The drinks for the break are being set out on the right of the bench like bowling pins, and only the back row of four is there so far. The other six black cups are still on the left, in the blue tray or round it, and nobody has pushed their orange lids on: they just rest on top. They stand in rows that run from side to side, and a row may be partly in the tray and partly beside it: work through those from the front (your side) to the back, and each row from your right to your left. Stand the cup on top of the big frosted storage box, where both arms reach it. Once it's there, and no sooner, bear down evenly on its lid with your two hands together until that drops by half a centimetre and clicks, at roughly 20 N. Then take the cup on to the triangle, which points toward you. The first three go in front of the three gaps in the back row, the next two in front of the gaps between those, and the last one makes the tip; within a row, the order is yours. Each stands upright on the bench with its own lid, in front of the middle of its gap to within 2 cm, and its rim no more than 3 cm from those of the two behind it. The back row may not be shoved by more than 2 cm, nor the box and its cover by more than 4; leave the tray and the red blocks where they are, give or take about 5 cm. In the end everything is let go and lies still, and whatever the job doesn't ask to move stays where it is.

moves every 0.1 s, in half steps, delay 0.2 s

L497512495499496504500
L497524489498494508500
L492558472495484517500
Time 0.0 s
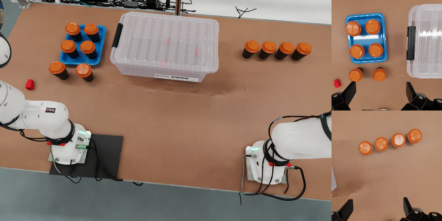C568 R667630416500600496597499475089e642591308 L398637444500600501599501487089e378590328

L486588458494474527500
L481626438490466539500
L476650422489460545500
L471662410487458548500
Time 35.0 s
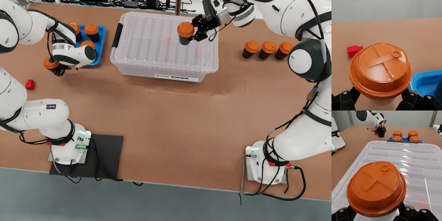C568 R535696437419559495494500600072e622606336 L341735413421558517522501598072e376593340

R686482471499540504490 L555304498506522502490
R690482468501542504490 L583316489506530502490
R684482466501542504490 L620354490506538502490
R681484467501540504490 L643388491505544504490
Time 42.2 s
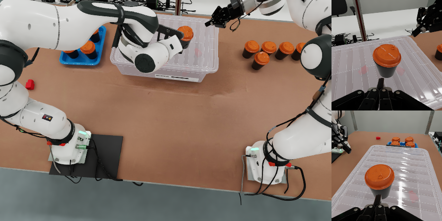C568 R557682441416555493491498600000e629604334 L516682411534557575591500459000e395592329

R504496495498500493500 L508504502
R501496496 L508504502
R499496496 L508504502
R499498496 L508504502
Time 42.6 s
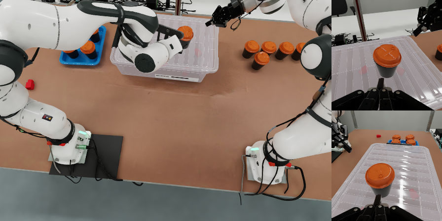C568 R558682441418557492491500600000e629604334 L516682411534557575591500459000e395592329

R501498496 L508504502
R503498497 L508502502
R505498497 L506502502
R505498497 L506500502
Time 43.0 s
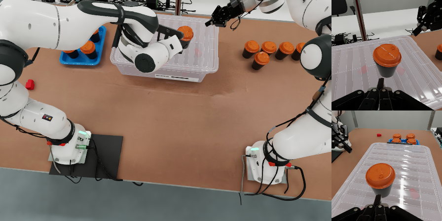C568 R558682441419558492490500600000e629604334 L516682411534557575591500459000e395592330

R505498497
R503498497
R503500497
R501500496
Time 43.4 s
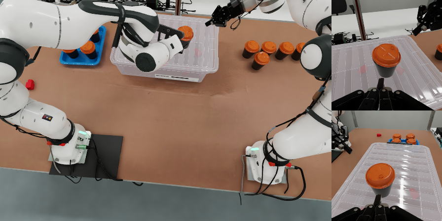C568 R558682441419558492491500600000e629604334 L517682412534558574591499459000e395593330

R501502496
R501502496
R501502496
hold
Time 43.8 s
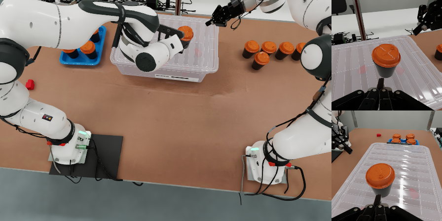C568 R558682441419558492491500600000e629604334 L517682412534558574591499459000e395593331

hold
hold
hold
hold
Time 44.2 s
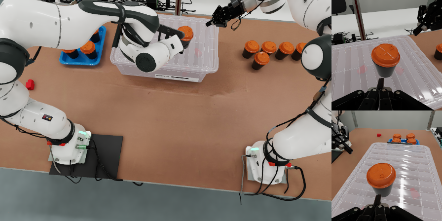C568 R558682441419558492491500600000e629603334 L517682411534558574591499459000e396593331

R489502503 L503498511
R479502502 L506498523
R451502502 L518498549
R429500501 L532502574
R410500502 L542506594
R396498504 L552512605
R401500510 L553516600
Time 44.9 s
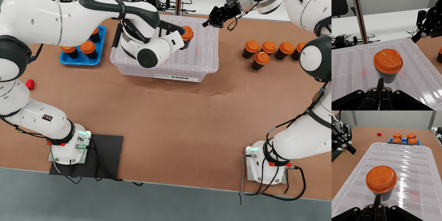C568 R552682440419559492490499600000e627603333 L518680418533557575592500460000e396594334

R410500515498502506500 L552518589
R435514522496502507500 L544526563
R452528527496502507500 L535532542
R470532531496502507500 L525528520
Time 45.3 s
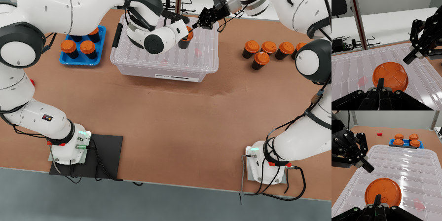C568 R540682437421560492490499599000e623604332 L523682432533558575592500460000e400599346

R476530530497504510500 L516520509
R479522529497502510500 L511512503
R479516527499502510500 L510508503
R480514523500500508500 L508508502
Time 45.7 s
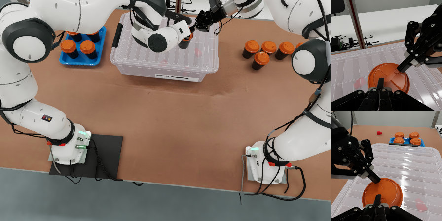C568 R537686437421561492490500600000e622605334 L526687435533559574591500459000e402603351

R480516523502500509500 L508512500
R481520521502500509500 L508516500
R481522521502500509500 L507520498
R482522519500500508500 L506518500
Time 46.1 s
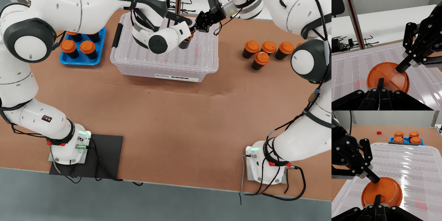C568 R537687437421561492490501600000e622605334 L526688435533558574591502458000e403604352

R482520519500500508500 L506518500
R482520519500500508500 L506518500
R482518519500500508500 L506518500
R482518519500500508500 L506518500
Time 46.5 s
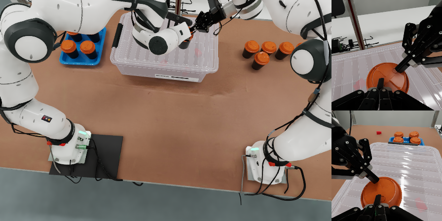C568 R537688437421560492490500600000e622606335 L526688435533557575591502458000e403604352

R482518519500500508500 L505516497
R484518518498500506500 L505514497
R487516515 L502514499
R491514510 L501512498
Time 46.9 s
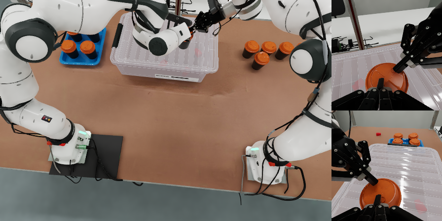C568 R536688438419559493491500600000e622606336 L527689435534557575591500459000e403604352

R496506505 L500506500
R500506500 L499506498
R501506496 L499506496
R502506494 L499506496
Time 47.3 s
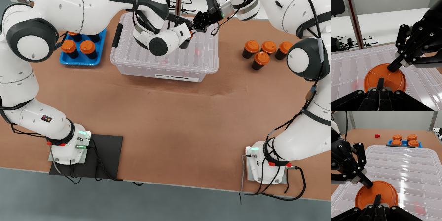C568 R535689440418557493491500600000e621608338 L527690435534557575591499459000e404605353

R502506494 L499506496
R502506494 L499506496
R502506494 L499506496
R502506494 L499506496
R502506494 L499506496
R502506494 L499506496
R502490494 L499492496
R502476494 L499478496
R502450494 L497454495
R504428493 L497432495
R519422491 L483422495499498504500
R538424484 L470414495
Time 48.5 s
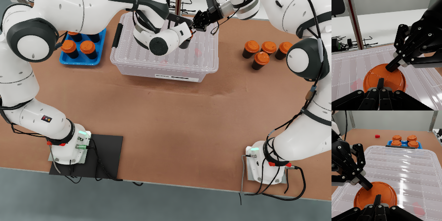C568 R534688441418557493491499600000e621608338 L528689436534557575591499459000e404605353

R563448479497500497540 L428424495503490503500
R580470472497500495540 L392438492503482503500
R582492471497500495540 L341454487503472505540
R576510464498498493540 L305464483503464505540
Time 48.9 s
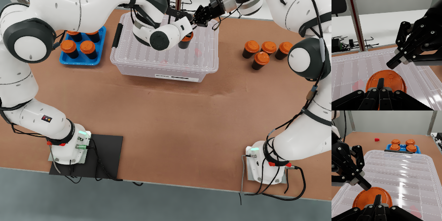C568 R536682443417555493491499600007e622608338 L526684437532558575592498462000e402603350

R562520462497498495540 L279468479503458503540
R551524463499498496540 L265468477505454504540
R543526467499498496537 L261466476507452504540
R542526473501498496523 L261466476508452502540
